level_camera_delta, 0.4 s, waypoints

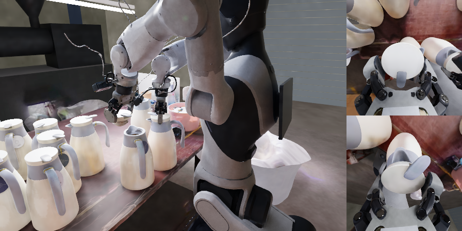R -57 366 904, -5 100 -1, -2 1 100, 97. L -204 303 770, -24 95 17, 58 0 82, 97. Camera 596, 0 36 93, 100 0 0

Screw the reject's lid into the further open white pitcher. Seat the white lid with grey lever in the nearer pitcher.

R499502500500499501523 L499499501500500501459
